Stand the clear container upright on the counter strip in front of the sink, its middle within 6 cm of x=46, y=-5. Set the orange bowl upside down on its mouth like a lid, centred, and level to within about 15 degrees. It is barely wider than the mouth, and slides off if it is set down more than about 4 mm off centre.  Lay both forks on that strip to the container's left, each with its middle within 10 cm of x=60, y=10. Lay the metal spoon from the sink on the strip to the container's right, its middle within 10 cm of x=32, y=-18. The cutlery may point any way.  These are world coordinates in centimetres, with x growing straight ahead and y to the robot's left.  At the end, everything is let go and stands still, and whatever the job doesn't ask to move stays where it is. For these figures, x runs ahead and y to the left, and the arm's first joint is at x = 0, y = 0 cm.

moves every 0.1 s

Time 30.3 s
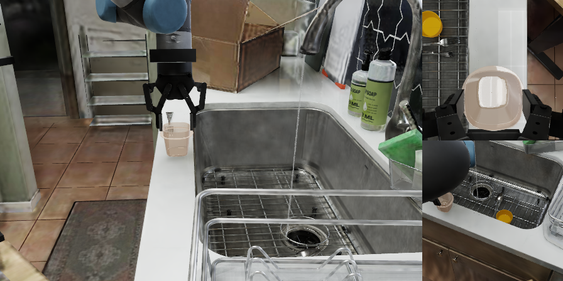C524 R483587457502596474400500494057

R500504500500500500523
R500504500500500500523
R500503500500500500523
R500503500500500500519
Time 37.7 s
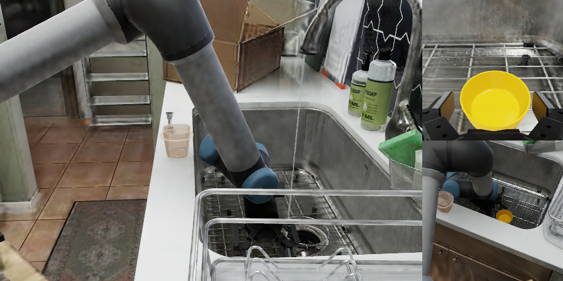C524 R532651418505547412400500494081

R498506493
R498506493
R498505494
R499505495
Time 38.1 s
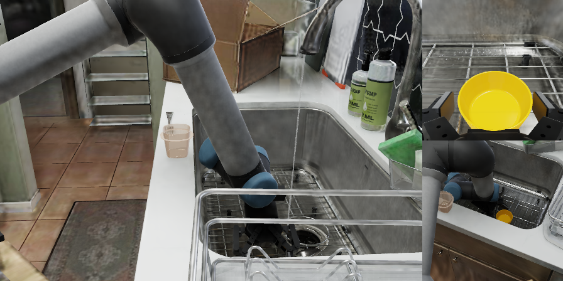C524 R532652417505547412400500494081

R499504496
R499503497
R498502498500500500460
R498501499500500500460
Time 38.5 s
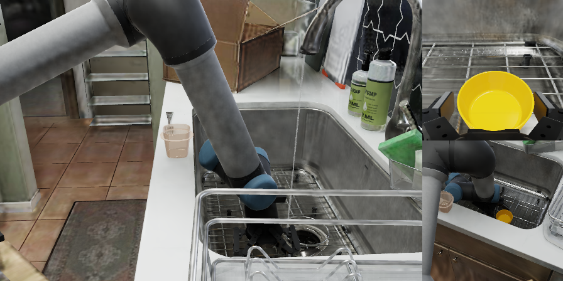C524 R533652416505547412400500494081

R498501499500500500460
hold
R499500500500500500460
R499500500500500501460
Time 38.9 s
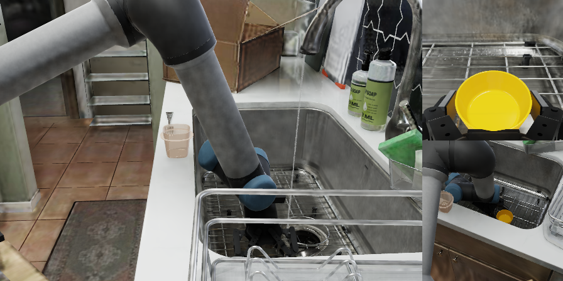C524 R532653416506547412400500494072

R499500500500500501460
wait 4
R500496500
R499492500
R500488500
R500484501
R501481501
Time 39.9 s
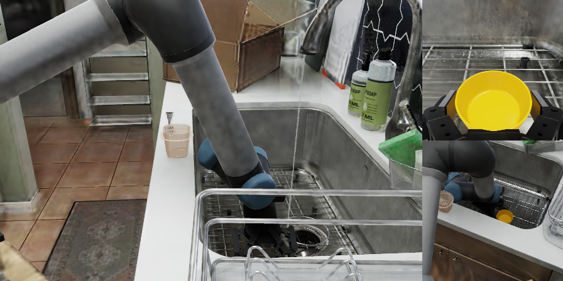C524 R532651416505546412400499494072

R502480501
R502483501
R502487501
R502490502
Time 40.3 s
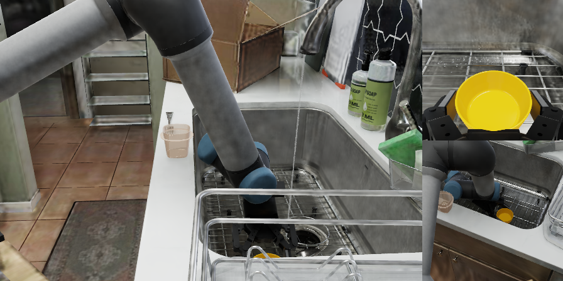C524 R531648415505546412400499494072

R502493502
R503494502
R503495502
R502497501
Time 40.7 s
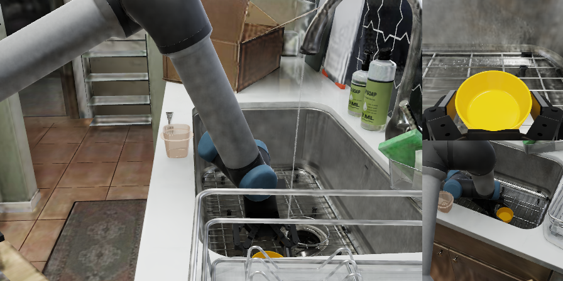C524 R532647416505547412400499494072

R502498501
hold
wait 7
R499500498501500504490
R498499497502500509490
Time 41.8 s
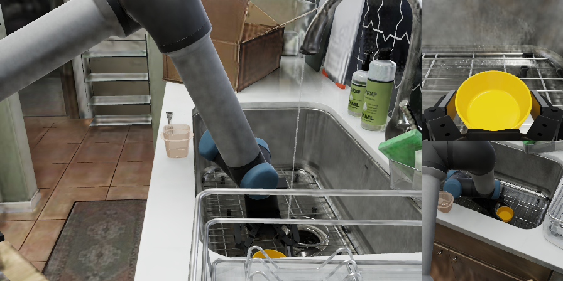C524 R532646416505547412400499494072

R497496495503500516490
R497493493505500522490
R496488492507500529490
R495483490509500534490
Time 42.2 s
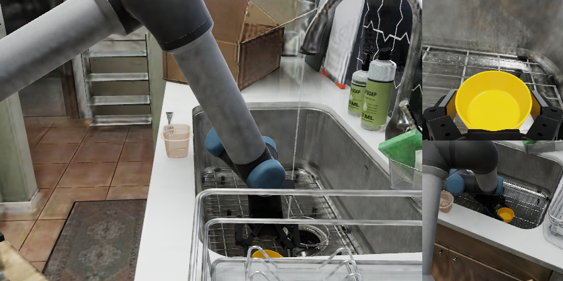C524 R531645414497550413402482494072

R493478489512500539490
R491473489514500544490
R488466489518500547490
R486460489521500550490
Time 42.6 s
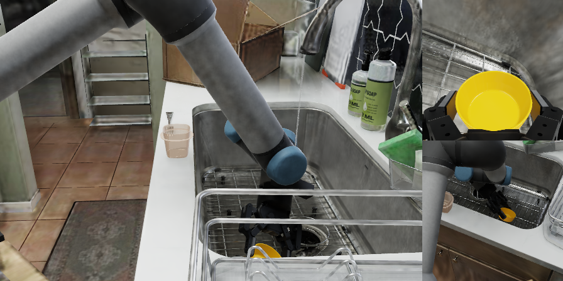C524 R529640412478554418414449490072

R483452490525500551490
R481445491528500552490
R478438493532501551490
R477431495535502550490
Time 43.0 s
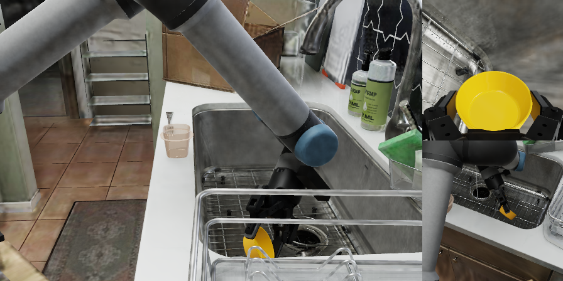C524 R525628410453554430444421476072

R476425497538503548490
R475420500540504545490
R476416502541505542490
R476413504542506539490
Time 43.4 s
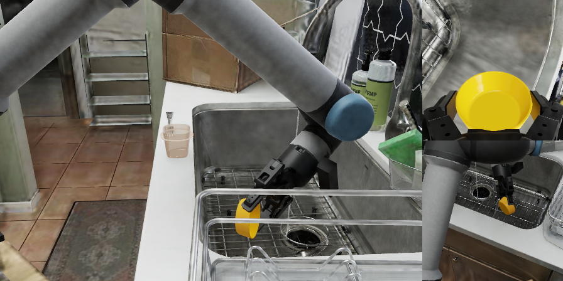C524 R519610409430550448476416451072

R478412505542507535490
R479413506542508531490
R482415507540508527490
R484419507538509523490
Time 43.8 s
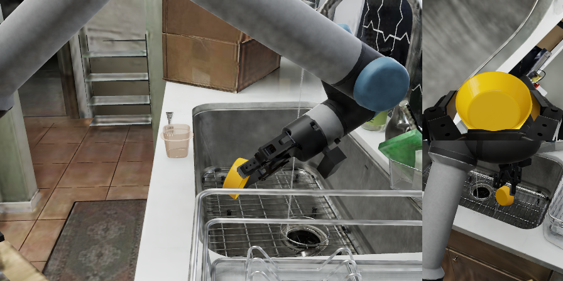C524 R514590410415541468495433426072

R486425507535509519490
R488432507531509515490
R490441506526508512490
R493452505521506509490
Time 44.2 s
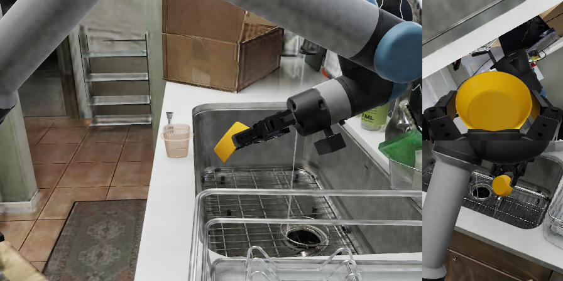C524 R511574412407534485498454411072

R495465504515505506490
R497477502510503504490
R498486501506502502490
R499492500503501501490
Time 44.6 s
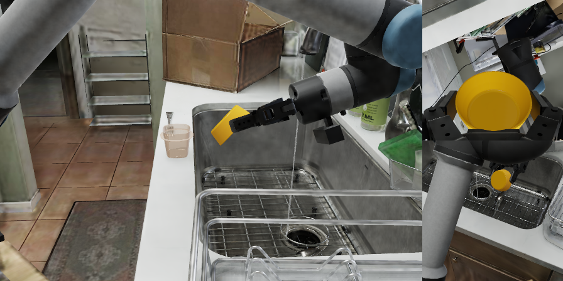C524 R510568413405531491497463407072

R500495500
R500496500
R500497500
R500497499
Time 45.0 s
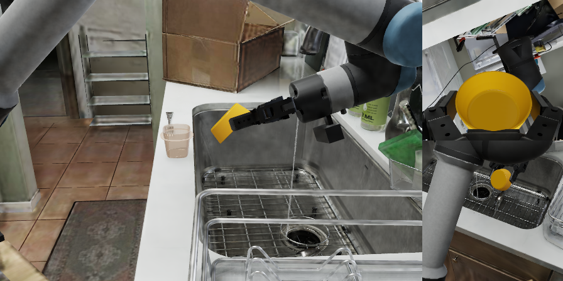C524 R510567413405530491497463407072

hold
hold
hold
hold
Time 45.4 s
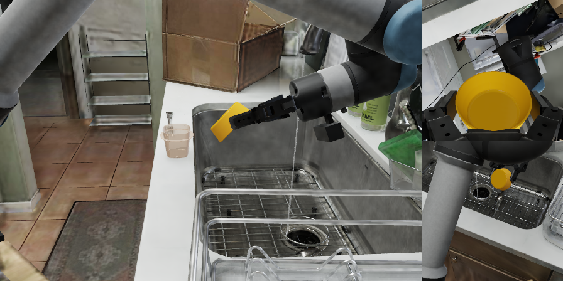C524 R510566413405531491497463407072

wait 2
R496504507502500503490
R485510525508499512490
R469518550516499525490
R453526576524500539490
R441530596528503550490
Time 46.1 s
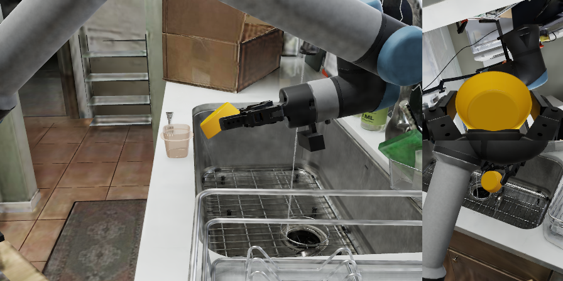C524 R503569423401515493503474403072

R435531607528507556490
R449524585521507545490
R452523582517510543490
R459521573512510538490
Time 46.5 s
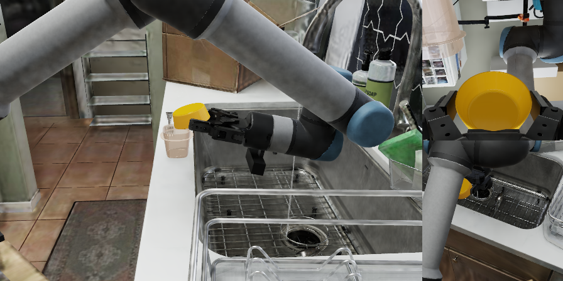C524 R489575444403475498504495400072

R467519560508509532490
R476515543505507523490
R485511526502504514490
R492507514501503508490
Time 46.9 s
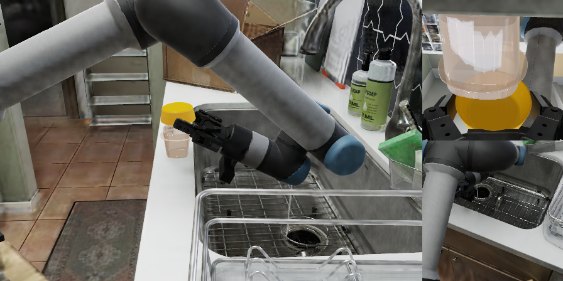C524 R483578456410455502498500400072

R495505507500501504490
R497504504
R498504502
R498504501
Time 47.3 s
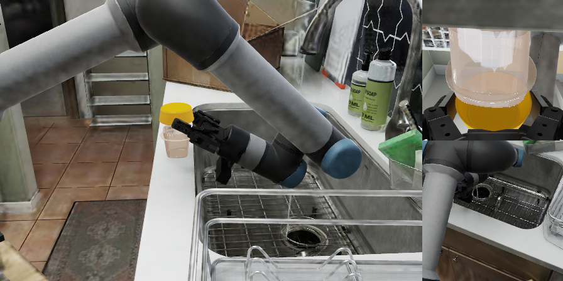C524 R482579457412453502497500400072

R499503501
hold
hold
hold
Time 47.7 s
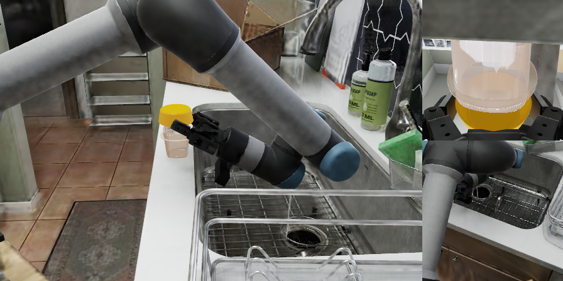C524 R482579457412453502497500400072

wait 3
R500505500
R500510501
R500512501
R500513501
R500511501
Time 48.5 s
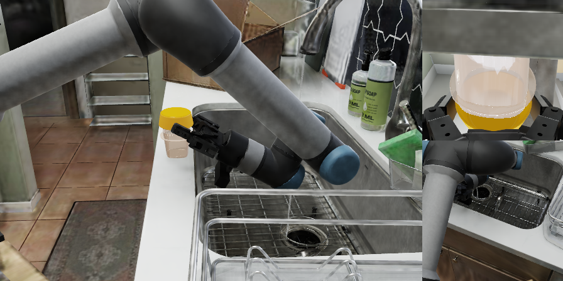C524 R482582457412453502497500400072

R500509500
R500507500
R500506500
R500505500
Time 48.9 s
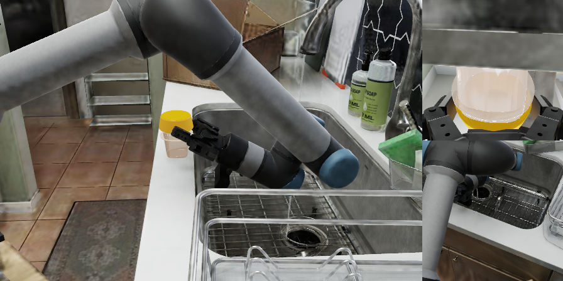C524 R482583457412453502497500400072

R500504500
R500503500
R500503500
R500502500500500500514
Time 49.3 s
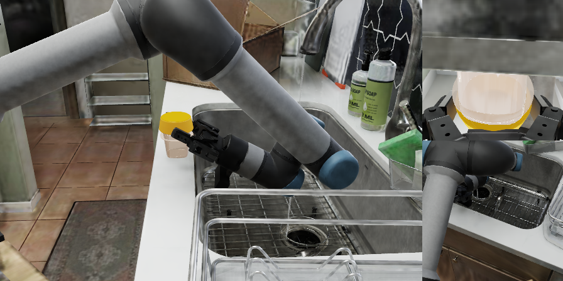C524 R482584457412453502497500400072

R500501500500500500513
R500500500500500500513
R500500500500500500513
R500500500500500500510
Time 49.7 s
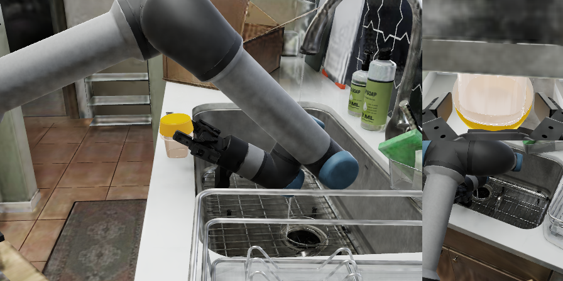C524 R482584457412453502497500400085

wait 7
R505500500
R511500501
R516499500500500496500
R518499499500500493500
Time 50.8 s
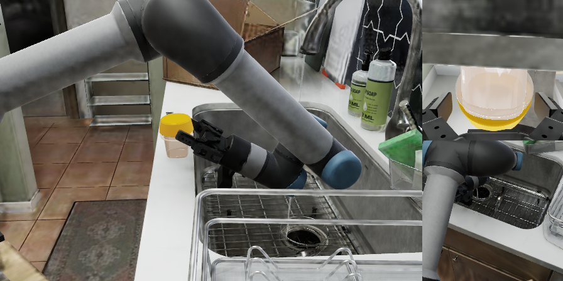C524 R484584458411454502497500400085

R515499498500500493500
R515499498500500492500
R515499497501500491500
R514498498501500491500
